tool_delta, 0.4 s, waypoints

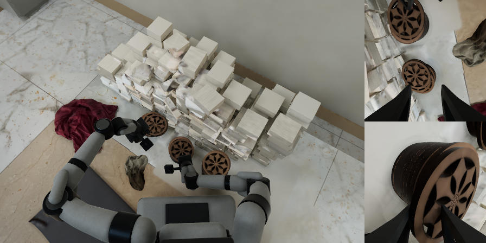R 23 1271 347, -14 80 58, -16 -60 78, 34. L -156 1032 389, 30 95 4, -75 26 -61, 35. Camera 1382, 1 91 41, 100 -1 0

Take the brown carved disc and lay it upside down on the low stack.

R495496484506498500466 L501500500500500500501
